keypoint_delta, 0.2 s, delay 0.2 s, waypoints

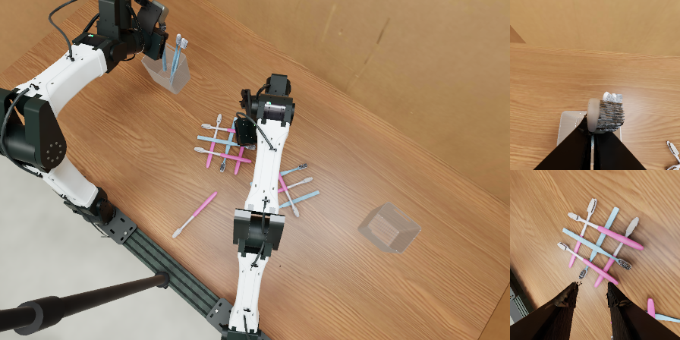R -23 823 312, -42 90 12, 89 38 23, 30. L -244 760 583, 41 66 63, 83 1 -55, 4. Camera 946, 1 97 26, 100 -1 0

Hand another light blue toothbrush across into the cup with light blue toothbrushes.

R462526512517513468515503504 L499548497498500500506500496
